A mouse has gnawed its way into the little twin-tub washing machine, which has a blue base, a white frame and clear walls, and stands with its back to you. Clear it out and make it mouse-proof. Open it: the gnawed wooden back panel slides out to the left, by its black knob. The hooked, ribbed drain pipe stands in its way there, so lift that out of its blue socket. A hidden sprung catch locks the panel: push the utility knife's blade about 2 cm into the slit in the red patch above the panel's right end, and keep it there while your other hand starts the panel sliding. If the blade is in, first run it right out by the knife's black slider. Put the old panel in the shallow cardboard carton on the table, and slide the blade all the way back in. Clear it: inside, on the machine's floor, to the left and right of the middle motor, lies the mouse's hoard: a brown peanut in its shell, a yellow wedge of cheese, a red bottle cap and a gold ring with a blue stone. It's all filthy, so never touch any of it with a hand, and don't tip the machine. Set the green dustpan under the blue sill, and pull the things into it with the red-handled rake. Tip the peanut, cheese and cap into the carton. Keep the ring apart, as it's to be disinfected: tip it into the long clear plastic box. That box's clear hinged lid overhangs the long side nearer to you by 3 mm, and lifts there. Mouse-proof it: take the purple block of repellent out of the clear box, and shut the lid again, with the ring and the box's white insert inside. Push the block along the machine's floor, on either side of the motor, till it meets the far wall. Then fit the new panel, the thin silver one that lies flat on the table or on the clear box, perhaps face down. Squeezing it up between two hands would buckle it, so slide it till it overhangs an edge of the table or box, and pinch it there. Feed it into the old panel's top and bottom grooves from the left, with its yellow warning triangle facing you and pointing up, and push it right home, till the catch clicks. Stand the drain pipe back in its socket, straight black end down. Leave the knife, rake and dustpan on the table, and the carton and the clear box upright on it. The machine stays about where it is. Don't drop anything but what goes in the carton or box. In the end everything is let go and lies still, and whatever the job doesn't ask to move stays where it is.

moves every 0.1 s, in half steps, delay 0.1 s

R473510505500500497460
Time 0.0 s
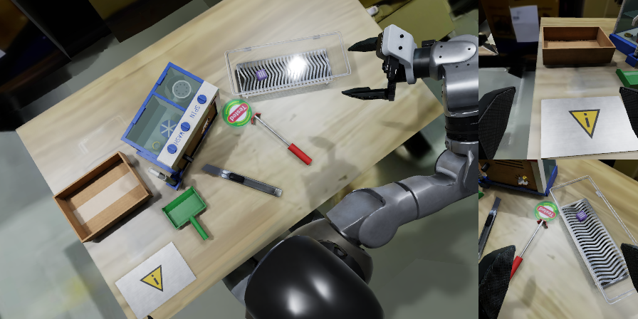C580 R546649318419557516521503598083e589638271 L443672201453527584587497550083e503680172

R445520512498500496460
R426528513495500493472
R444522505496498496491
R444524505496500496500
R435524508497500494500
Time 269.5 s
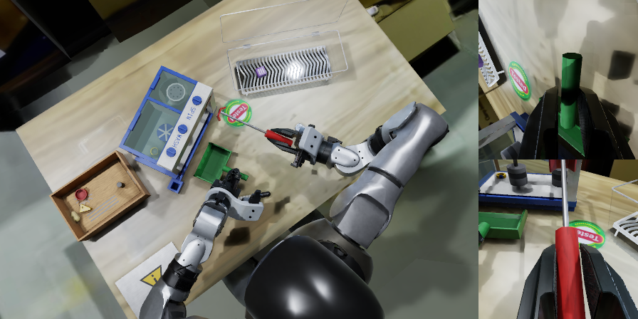C580 R513688298411524539539494592017e573641290 L496700278530572563471570434013e460668208

L499494507
L499496507
L499496507
L499496507
L499494507
L499494507
L499494507
L499494507
L499494507
L499496507
L499496504
L499498504
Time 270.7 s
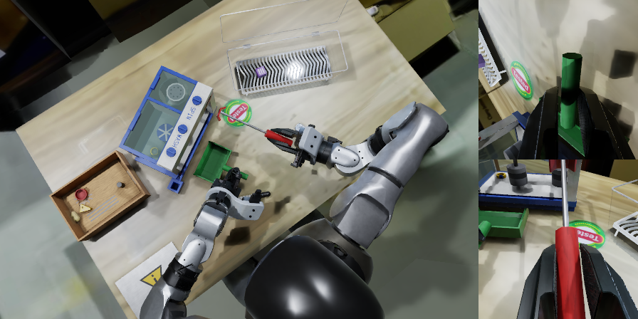C580 R513688298411524539539494592017e573641290 L496699278530571563470570435013e460668208

hold
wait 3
L492512506
L486522509
L489522506
L489516506
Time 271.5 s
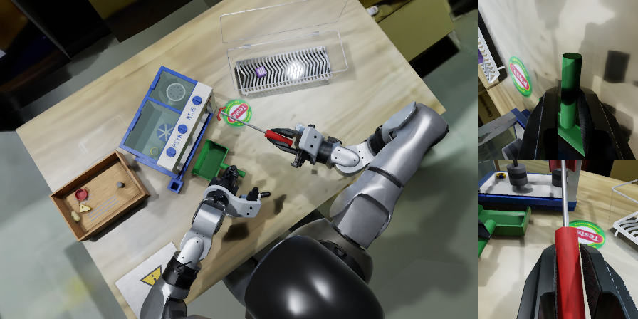C580 R513688298411524539539494592017e573641290 L494701280529571565471571436013e460668208

L486508506
L486506506
L494504503
L492502503
L492500503
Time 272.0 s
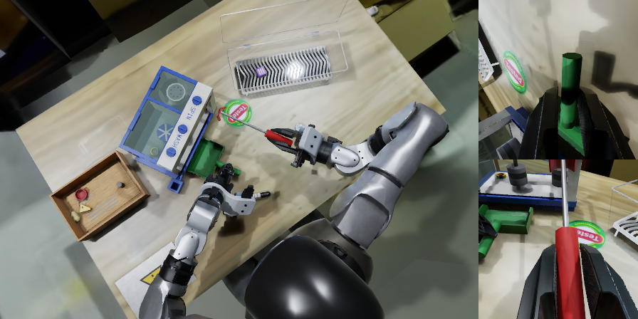C580 R513688298411524539539494592017e573641290 L491703281528571564469570436013e460667209

L492500503
L489500503
L489500503
L489500503
L493500502
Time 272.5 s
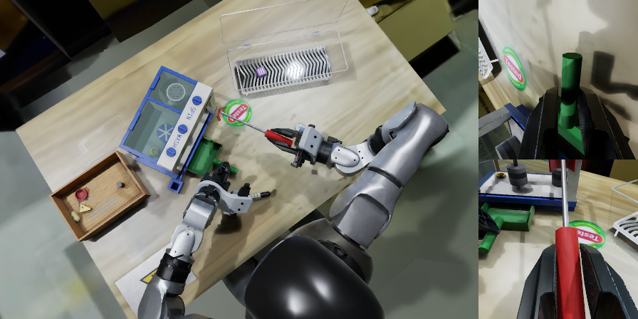C580 R513688298411524539539494592017e573641290 L490703282529571564469571436013e459666210

L496500499
hold
hold
R488504484497496497490 L499500499499500499520
R477506466494492495490 L499500499499500499520
R470506453491490492490 L499500499499500499515
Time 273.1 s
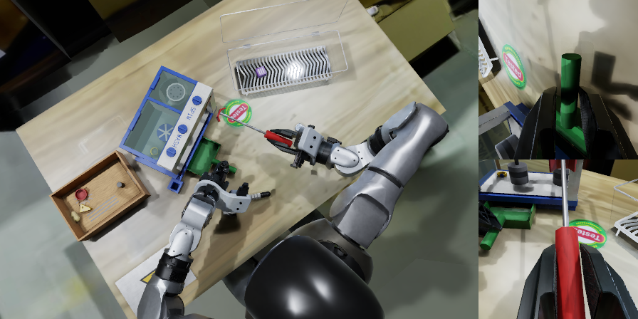C580 R512688297411525538538494592017e572641290 L489703283529571564469571436023e459666210

R471506449490488491490
R473506453491490492490 L492474485
R477508457491490492490 L483448471500498500500
R479506461493492493490 L483432462
R479506464493492493490 L473450459510500501500
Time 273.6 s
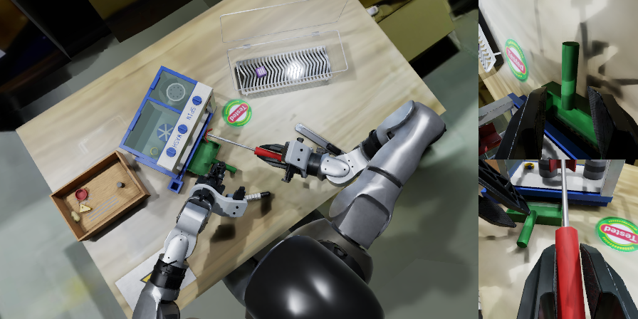C580 R506689287410532530530497595017e572642291 L487698279528571564469570436031e457664206

R479504464493492493490 L458472454519498503500
R482504467493492493490 L456488451521498503500
R486502474494494495490 L473488470519502503500
R488502478496496496490 L478490477516502504500
R488502481496496499490 L476494478516502504500
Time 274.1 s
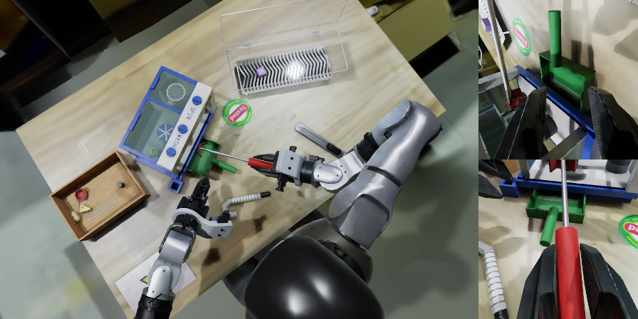C580 R503690282411538524526498597017e571643292 L478693270525564572469576443031e455658192

R488500481496496499490 L472500474513500504500
R491500483 L478500480511500502500
R491498483496496499490 L480502484509498502500
R491498486 L482502487506498503500
R491496489 L484502488
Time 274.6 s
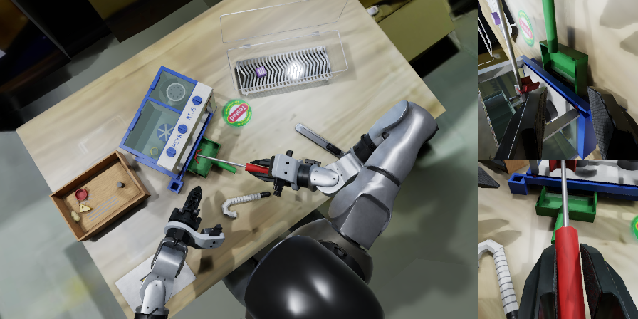C580 R501691279411540522524499597017e570644292 L474692266524558578467581451031e456656186

R494498489 L485502489503500503500
R494496489497498500490 L487504488e508502486
R493496490 L487504488503498500500e508504486
R493496490 L485502489504498501500
R494498492 L488500492
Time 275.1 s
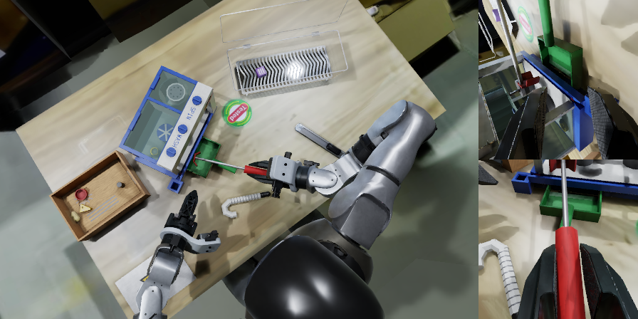C580 R501691278411541521523500597017e570644292 L471692264524555580466582453031e457655183

R494496492 L490504493
R495494493 L494506495
R495494493 L496506496
R494494495 L496506496
R496496496 L496506496
R496496496 L496504496
R497494494 L496504496
R496494496 L497504494
R496494496 L496504496
R496496496 L496504496
R496494496 L497506497
R496494496 L496506496
R497494494 L496504496
R496494496 L498504496
R496494496 L498504496
R497496494 L497504497
R496494496 L496506496
R496494496 L496506496
R496496496 L496504496
R496494496 L498504496
R496494496 L498504496
R496494496 L497504497
R496494496 L496506496
R496494496 L496506496
R496496496 L496506496
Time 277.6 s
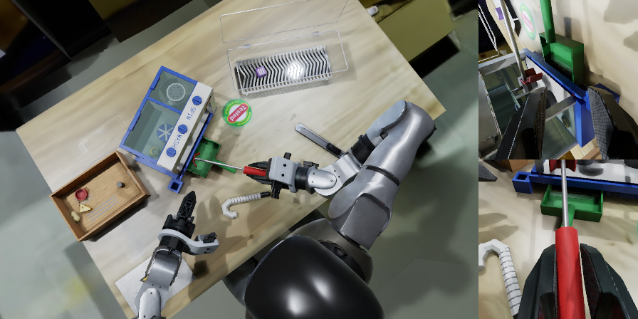C580 R500691278411541521523500597017e569645292 L470692264523554581465582455031e457655182

R498498496 L498506496
L497506494
L497504497
L497504497
R489500503 L497504497
R478500507 L496504496
R469500513 L496504496
R468500514501502499490 L497504497
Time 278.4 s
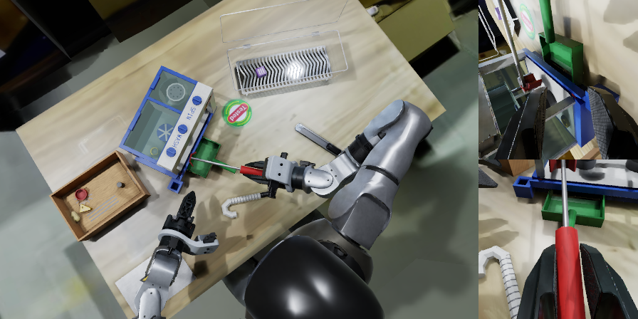C580 R498691278411540520523501597017e568646293 L470692264523554581465582455031e457655182

R469500515 L497504497
R471502517 L497504497
R470500518 L497504497
R468500520504502498490 L497504497
R469500515 L497504497
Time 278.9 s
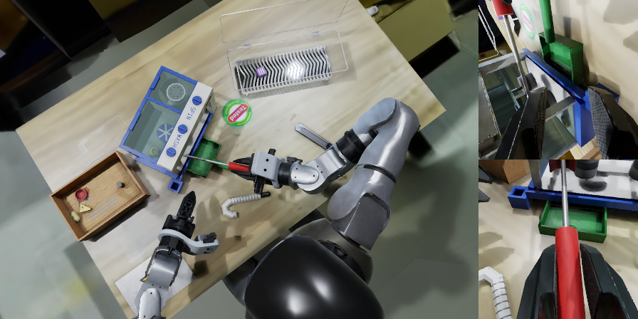C580 R491691280411541521523501597017e564648294 L470692264523554581465582455031e457655182

R471500511 L497504497
R472498507 L497502497
R470496505504498501490
R469496510504500501490
R467496513504504501490
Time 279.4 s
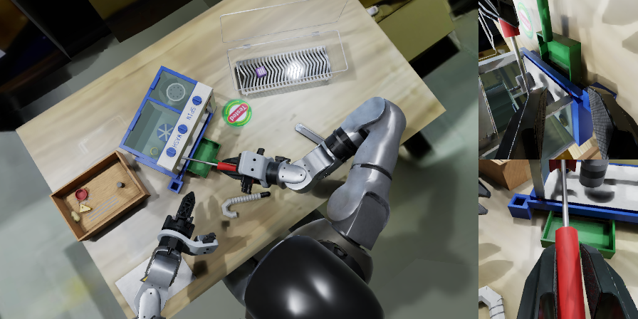C580 R485691280411542520522500597017e560651296 L470692263523555581465582454031e457655182

R465496514503508503490
R465496517503508503490
R465496520504508501490
R465494520504508501490
R474494517504508501490
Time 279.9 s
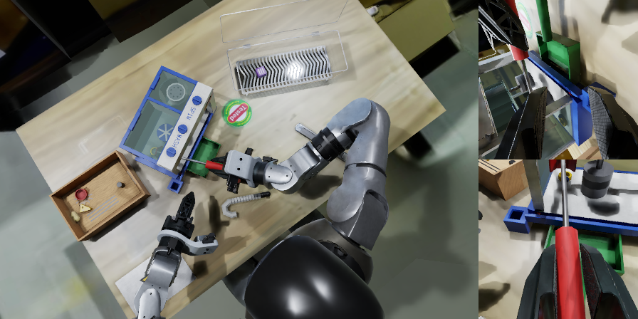C580 R478691281412542523525500597017e554654297 L470692263523555580465582454031e457655182

R477494517503508503490
R478494515503506503490
R475494515503506503490
R482492513
R482492513
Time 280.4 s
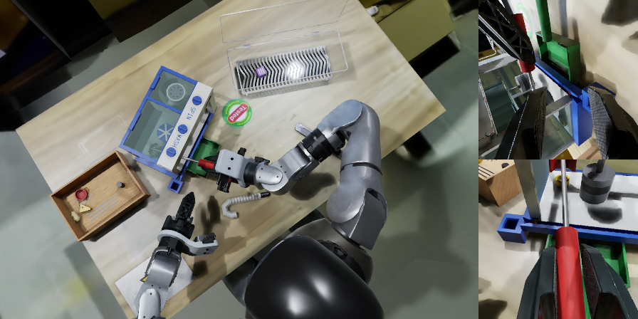C580 R475692282413543526529500596017e551657297 L470692263523555580465582454031e457655182

R482490513503504503490
R478490512503506503490
R479490514503506503490
R481492512503504503490
R485490513
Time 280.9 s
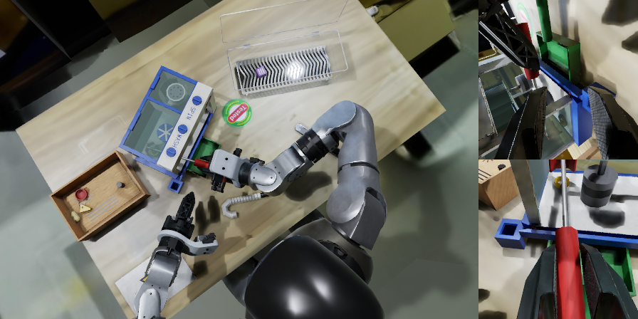C580 R472693283414543528531500595017e548658296 L470692263523555580466582454031e457655182

R489488512
R491486510
R491486510503502506490
R491486510503502506490
R491488510503502506490
R491488510
R491488510
R492488509
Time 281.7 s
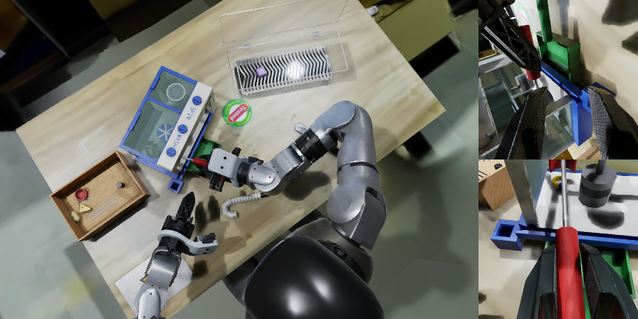C580 R472693283415544528531500595017e548658296 L470692263523555580466582454031e457655182

R492488509
R492488509
R492488509
R492488509
R493490507
R493492505
R496494502
R496494502
R496494502
R497494500
R497496500
R497496500
R497496500
R497496500
R497496500
R497496500
R496500496
R494506492
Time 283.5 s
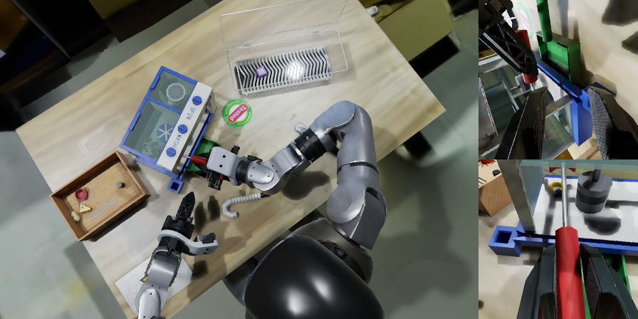C580 R471692284414542529532500595017e547658296 L470692263523555580466582454031e457655182

R495516493
R500522500
R504528501
R506528500
R504522498
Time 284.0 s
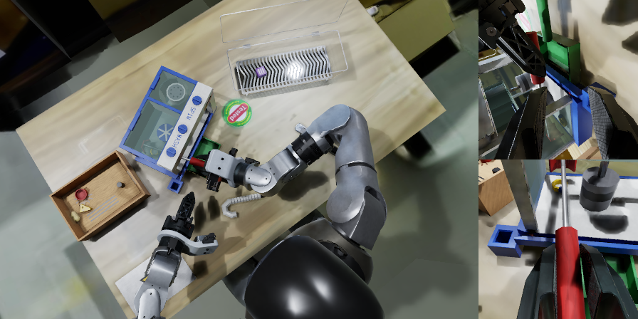C580 R470695283414541530533500595017e546660295 L470692263523555580466582454031e457655182

R504514498
R517508494500496497490
R531508490500494497490
R540506486500490497490
R540504483499490499490
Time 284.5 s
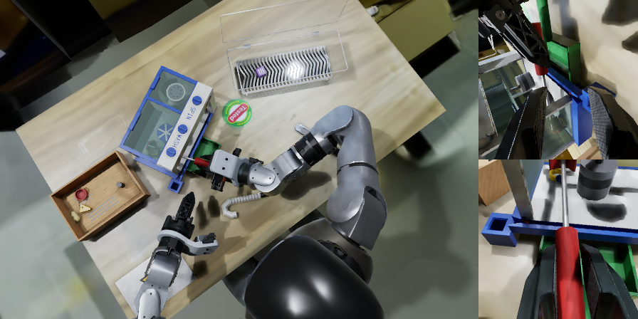C580 R473697284414541529531498595017e549660295 L470692263523555580466582454031e457655182

R540504483499490499490
R542506481499490499490
R542506481499490499490
R542506481497492497490
R540504486497494497490
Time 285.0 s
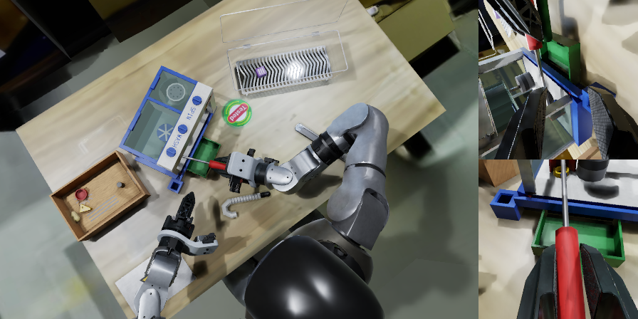C580 R481697282412542525526498597017e556657295 L470692263523555580466582454031e457655182

R541504488
R539506490496500499490
R541506491496502499490
R539506493497504497490
R541504494
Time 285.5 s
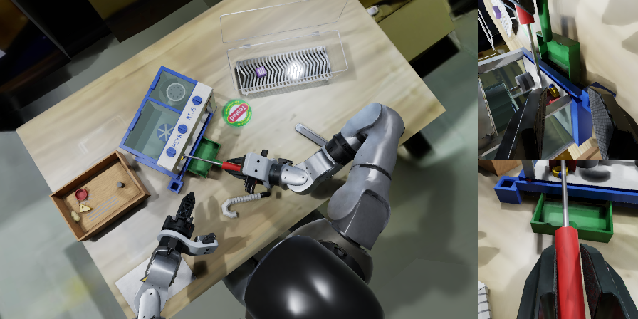C580 R489697281412542524526499597017e562654294 L470692263523555580466582454031e457655182

R539506493497504497490
R542506493
R541506491497504497490
R542506495
R538498494497504497490
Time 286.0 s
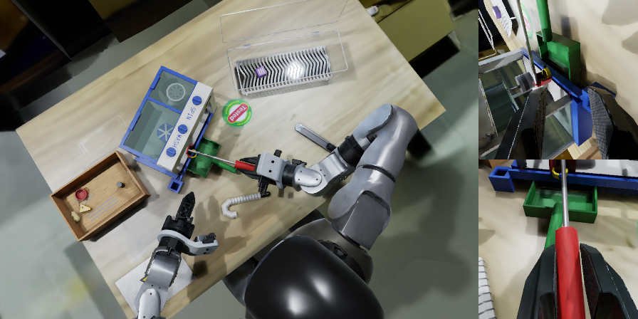C580 R496697282413541527529498596017e566651293 L470692263523555580466582454031e457655182

R535492494
R528478490
R521468489496500499490
R515480489
R511496488
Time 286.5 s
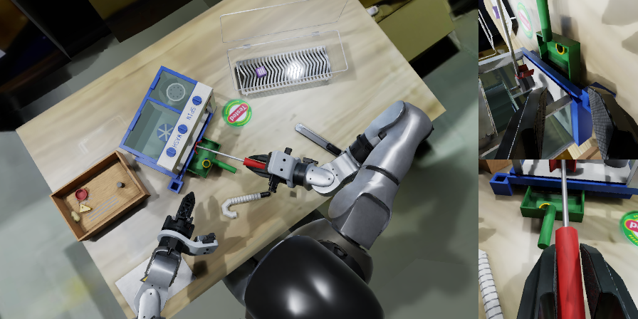C580 R501692282413540529531497595017e569646292 L470692263523555580466582454031e457655182

R511508491496502496490
R511508491497502494490
R511510491497500494490
R511510491495500493490
R511510491495500493490
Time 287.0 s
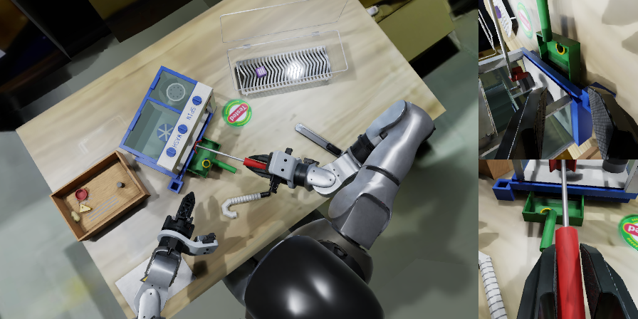C580 R501690282413539529531498595017e569645292 L470692263523555580466582454031e457655182

R512510492497500494490
R511512494497500494490
R511512494497500494490
R511512494497500494490
R511512494497500494490
R511512494497500494490
R511512494497500494490
R511512494495500493490
R510508495
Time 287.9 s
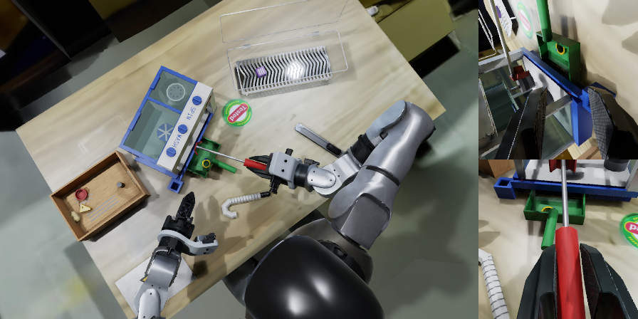C580 R501691282413540529531498595017e569645292 L470692263523555580466582454031e457655182

R507506498
R506504497
R506504497
R504504498
R504506498
R506506500
R506506500
R504504498
R506506500
R513504501497506497490 L490504491493490490500
R521502503496508496490 L478506480486480479500
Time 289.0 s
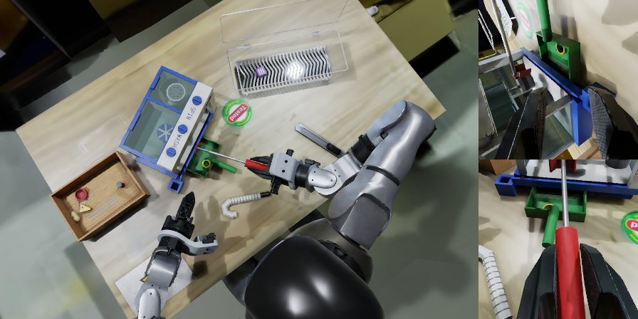C580 R501691281413541528530498595017e570645292 L470692263523555580466582454031e457654182

R526498505496510496490 L469506472480474471500
R521490503497508497490 L468504473482472470500
R524494506496510499490 L468504473480472468500
R527500512499512499490 L471506473480474468500
R529508516497512497490 L468506473480474468500
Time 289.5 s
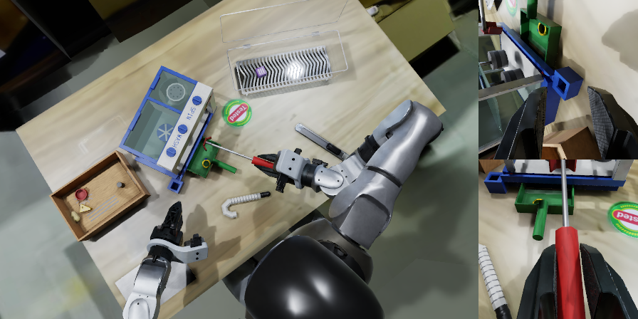C580 R506690283416543534537499593017e571642291 L463694257519562576493578438031e458651179

R531514523500512497490 L468506473482472470500
R532518524498514496490 L466506472482472470500
R531520523498514496490 L466504472482472470500
R531520523498514496490 L466504472482472470500
R531520523498514496490 L466504472482472470500
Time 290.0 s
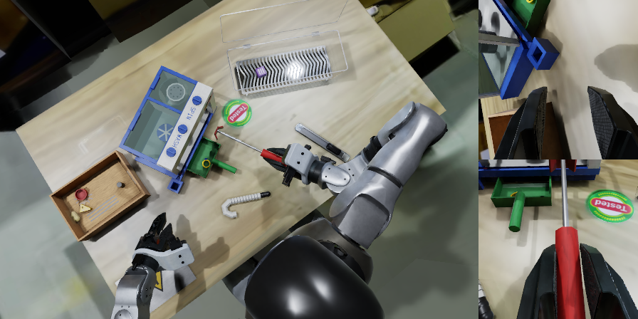C580 R511692288420543541545499589017e572642290 L456695251518568571523567429031e458648177

R533520523496516496490 L466506472480472468500
R533520523496516496490 L465506470480472468500
R535522524497516494490 L465506470480470468500
R534524526497516494490 L463506469482470470500
R531526523497516494490 L463504469482470470500
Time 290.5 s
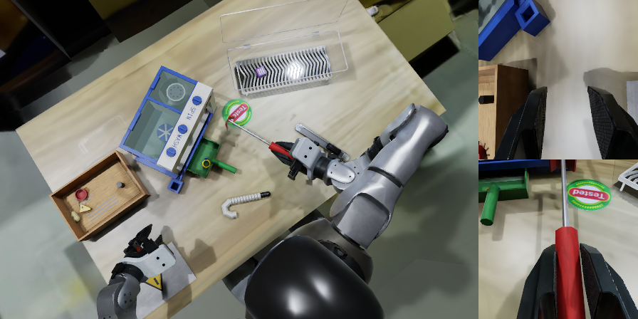C580 R516695292424543548553500585017e573643290 L449697245521573565551548429031e458647177

R529530519497514494490 L463504469480470471500
R523530513498510496490 L463504469479470470500
R517530511498506496490 L463506469479472470500e499512504
R513522507498504496490 L476504478486480479500e500514503
R512520505498504496490 L477502484491482483500
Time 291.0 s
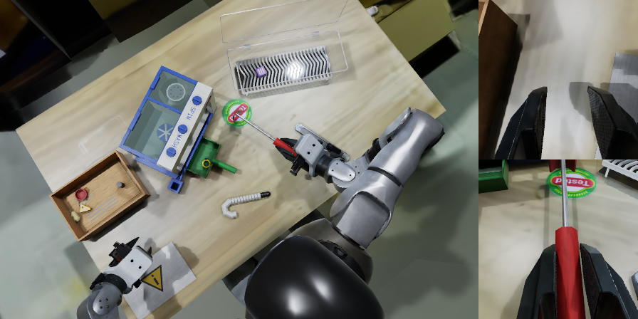C580 R519700296427544552558500581017e573646289 L443699238525578558573524436031e458647178

R509520502 L477498484491484483500
R507520501 L477500484489482482500
R509516502 L483498489492486488500
R507514504 L488500492494490489500
R507514504 L490502493495490490500
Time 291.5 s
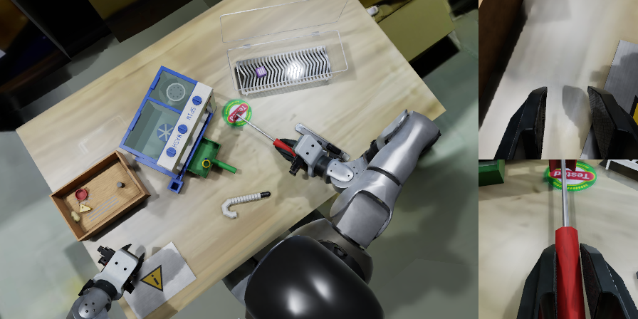C580 R519702296427544553559501581017e573648289 L439699235527579555582511444031e458649179

R506514503 L490502493494490489500
R506512503 L490502491494490489500
R506512503501500499490 L491502492494492489500
R506512503 L491504492495492490500
R507510504 L491502495495492493500
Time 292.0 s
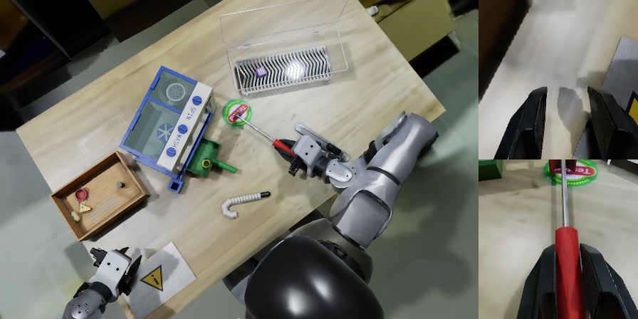C580 R519704296427544553559500581017e573650289 L437699234530579554586503448031e457650180

R509508502 L496502496497496494500
R507506501
R507506501
R507506501
R507506501
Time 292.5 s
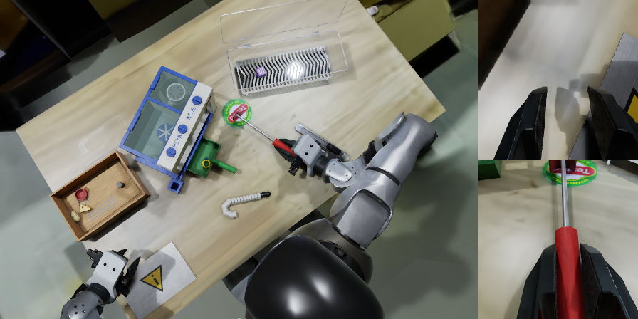C580 R519704296427543553558500581017e573650289 L436700233530579553587500451031e457650181

R507506501
R507506501
R507506501
R507506501
R507504501
R506504500
R506504500
R503502500
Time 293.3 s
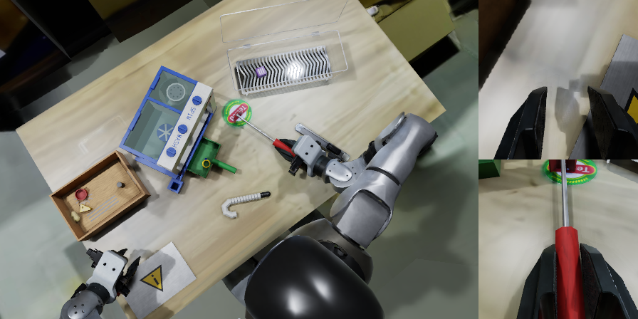C580 R519705296427544553559500581017e573650289 L436700233531579553587500450031e457650181

R503502500
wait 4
R503502500500502497520 L503522503
R503502500500502497520 L505544507
R501500499499500499515 L503542500
L497528492
R515478489 L498518490
R532458477 L501518493
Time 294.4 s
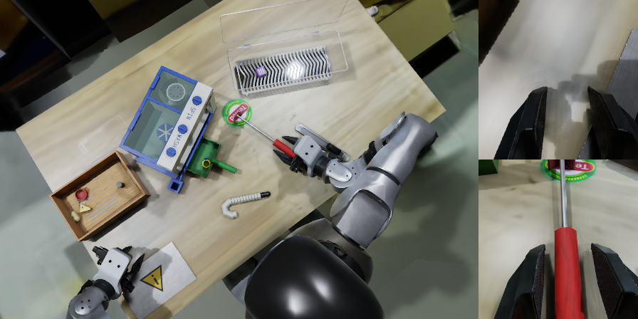C580 R520705296428545553559499581035e573649289 L437705234532578554587499450031e457653182

R538442467 L508514483
R532436462 L512508475
R516456474 L517508470
R502478483 L519508468
R498494490 L521508468
